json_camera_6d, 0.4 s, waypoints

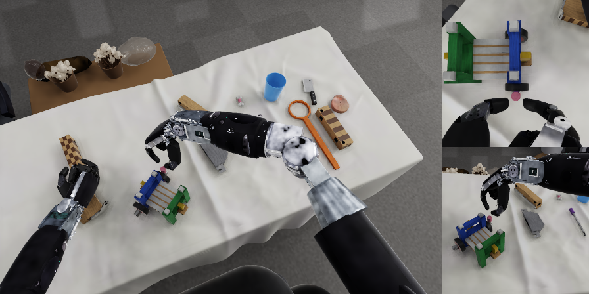R -153 44 736, -17 72 67, -87 -44 24, 17, tips 27 23 142, 16 62 140, 2 26 75, -14 30 76, -32 34 79. L -404 51 784, -50 -68 54, 86 -45 23, 38, tips -15 18 142, -6 79 137, 6 33 70, 22 35 69, 39 39 69. Camera 764, 1 -45 -89
{"right": {"position": [-0.153, 0.044, 0.736], "rotation": [-0.468, 0.540, -0.700, -0.867, -0.435, 0.243], "gripper": 0.017, "thumb": [0.027, 0.023, 0.142], "index": [0.016, 0.062, 0.140], "middle": [0.002, 0.026, 0.075], "ring": [-0.014, 0.030, 0.076], "little": [-0.032, 0.034, 0.079]}, "left": {"position": [-0.404, 0.051, 0.784], "rotation": [-0.093, -0.578, -0.811, 0.862, -0.455, 0.225], "gripper": 0.038, "thumb": [-0.015, 0.018, 0.142], "index": [-0.006, 0.079, 0.137], "middle": [0.006, 0.033, 0.070], "ring": [0.022, 0.035, 0.069], "little": [0.039, 0.039, 0.069]}}

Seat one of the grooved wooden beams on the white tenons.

{"right": {"position": [-0.153, 0.043, 0.736], "rotation": [-0.468, 0.539, -0.701, -0.867, -0.436, 0.243], "gripper": 0.024, "thumb": [0.027, 0.023, 0.142], "index": [0.016, 0.062, 0.140], "middle": [0.002, 0.026, 0.075], "ring": [-0.014, 0.030, 0.076], "little": [-0.032, 0.034, 0.079]}, "left": {"position": [-0.409, 0.048, 0.798], "rotation": [-0.094, -0.577, -0.811, 0.861, -0.456, 0.224], "gripper": 0.045, "thumb": [-0.015, 0.018, 0.141], "index": [-0.005, 0.078, 0.137], "middle": [0.006, 0.033, 0.070], "ring": [0.022, 0.035, 0.069], "little": [0.039, 0.039, 0.069]}}
